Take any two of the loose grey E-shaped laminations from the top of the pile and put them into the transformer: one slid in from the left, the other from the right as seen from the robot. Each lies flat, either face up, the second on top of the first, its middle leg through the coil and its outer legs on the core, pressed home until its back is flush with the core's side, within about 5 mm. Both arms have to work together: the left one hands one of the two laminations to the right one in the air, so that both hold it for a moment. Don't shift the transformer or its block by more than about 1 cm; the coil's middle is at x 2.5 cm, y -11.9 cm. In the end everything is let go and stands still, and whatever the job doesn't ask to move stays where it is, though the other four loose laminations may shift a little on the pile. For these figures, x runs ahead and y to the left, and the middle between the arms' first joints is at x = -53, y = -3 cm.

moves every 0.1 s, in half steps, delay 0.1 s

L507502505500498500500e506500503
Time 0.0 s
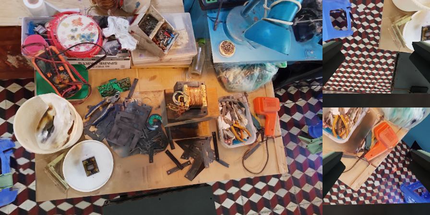C577 R640661267493595530565481573077e681647223 L417662227497600498598503520077e397638190

R505506495 L529510517501490496500e518504511
R505506495 L555518532499480494500e535508520
R503502496 L579526546497472493500e553508532
R503502496 L601530559497466491500e568508538
R504504499 L619532564497462493500e580506541
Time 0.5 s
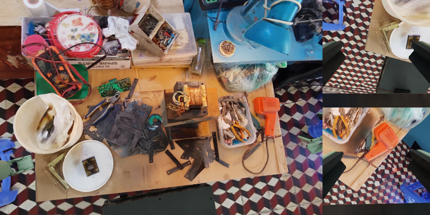C577 R640661267493595531565481573077e680647223 L433667237503600496590499543077e408639195

L633534566497458495500e590502544
L641534566496456497500e596498541
L642532560498456500500e601494538
L639528553502458502500e602490532
L634524546503462505500e599486528
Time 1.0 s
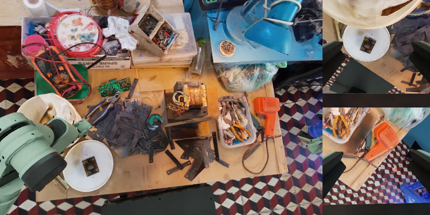C577 R640662267493595530565481573077e680647223 L469676254505600496563500578077e432638205

L623520540503466505500e593484523
L608514531505470505500e582484517
L587510524505476505500e567486510
L566508516506484503500e550488507
L539504509504490501500e526494503
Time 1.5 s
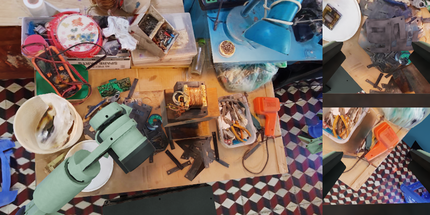C577 R640662267493595530565481573077e680647223 L495680262500600500539499592077e451635210

L516502503e510498500
L506500499
hold
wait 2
L506536501e503520484
L508614501503500494500e505564446
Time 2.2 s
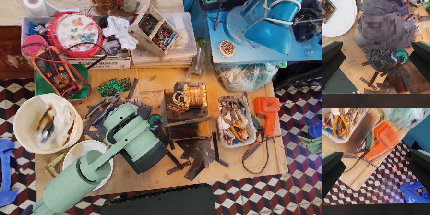C577 R640662267493595530565481573077e680647223 L496683263500600502537498593077e454637207

L503668492505498495500e507592414
L497640483504498499500e507572424
L499560486e502532464
L501510496
hold
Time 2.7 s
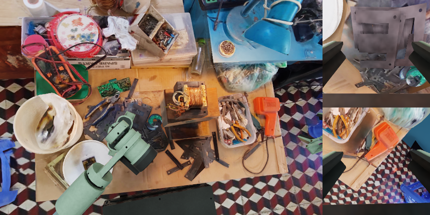C577 R640662267493595530565481573077e680647223 L496709261502600504537495593077e455649195

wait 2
L502512500e503506492
L506534501502502500500e511514482
L506538501e512516478
L504518499e504510487
hold
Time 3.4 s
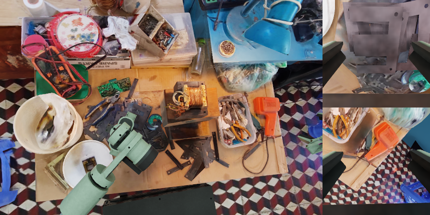C577 R640662267493595530565481573077e680647223 L497715261502600505538494593077e457651193

hold
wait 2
L500512502e501506492
L502536502e509512483
L502540500e511512482
L502520498e504508489
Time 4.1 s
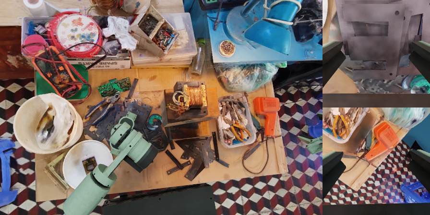C577 R640662267493595530565481573077e680647223 L498720262502600506538494592077e459651192

L500504500
hold
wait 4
L500502500502500500495
Re514492502 L500502500502500500495e483500503
Re514492502 L500500500500500500495e485498505
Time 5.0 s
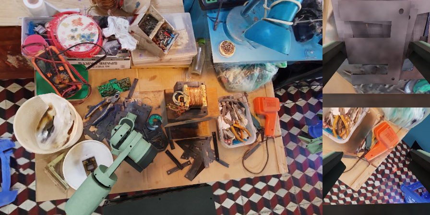C577 R640662267493595530566481573077e681647223 L499721261503600506538494592073e459652191

L498500502500500500495
L502500500500500500495
L502500498500500500495
L500500498500500500495
L500500500500500500495
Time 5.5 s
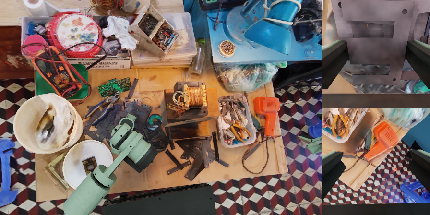C577 R641662267494595530565481573077e682646223 L498720262502600506538493592068e458652192

L500500500500500500495
R489492494500494510500 L500496500500500500509
R481486491501490518500 L500490500
R489492494500494512500 L500492500
R487492494500492512500e533492488 L499490492e470496509
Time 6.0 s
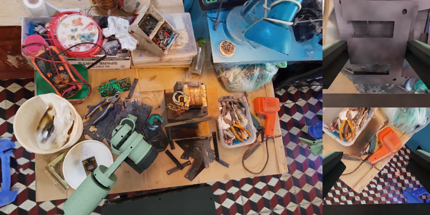C577 R639660266485594530564486576077e684647221 L498719262502600506538494592068e457652192

R481486493501488518500e542492481 L495486481e460498507
R491490494500492512500 L492492486
R489490492500492512500 L496492487
R481486491501488518500 L497486481
R489492494500494512500e519502483 L496492487e473498505
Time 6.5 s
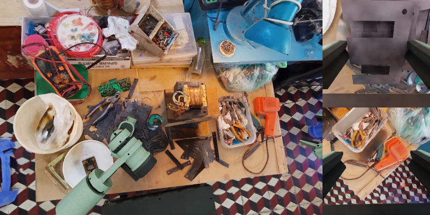C577 R634656264468590528557495582077e689647217 L498715258503600506538493592068e452652193

R489492494500494512500e520502481 L496490487e468494509
R483486491501488518500 L493484483
R487490494500492512500 L496492487
R496498497499498506500 L499498494
R500500500501498504500 L499498496e480494509
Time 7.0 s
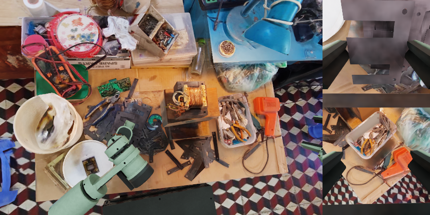C577 R631654262457586526552500585077e691648213 L496713255502600506538493592068e448652193

L499498496e476492510
R500500498499498504500 L496498497
L499496496
R500500500501498504500 L499496496
R498500500501496506500 L498498498
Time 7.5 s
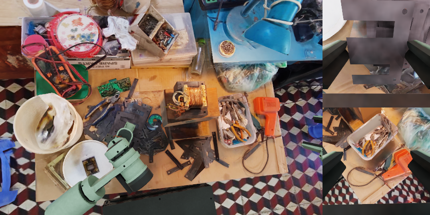C577 R631654262454585526551501586077e692649211 L497712254503600506538493592068e445651194

R500500498499496506500 L499498496e483492507
R500500500e514498488 L499496496e480492509
R500500500501498504500e514498488 L498498498
R500500500501498506500 L498498498
L499498496
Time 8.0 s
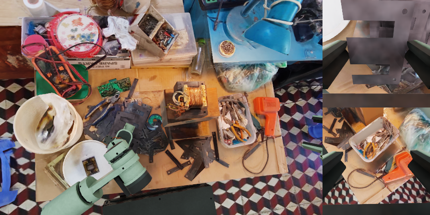C577 R631654262450583525549503587077e694649209 L497712253503600506538493592068e443650195

hold
Le491496505
Le491496505
hold
hold
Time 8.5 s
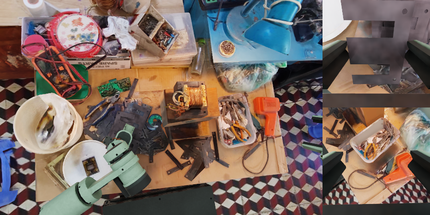C577 R631654262450583525549504587077e694650208 L496712252502600506538494592068e443648196

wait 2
L518486501500508498500e504492511
L563454501501530496500e524470535
L614414496501558494500e550442562
L645380483501578494500e571414580
L650360466500590498500e583392584
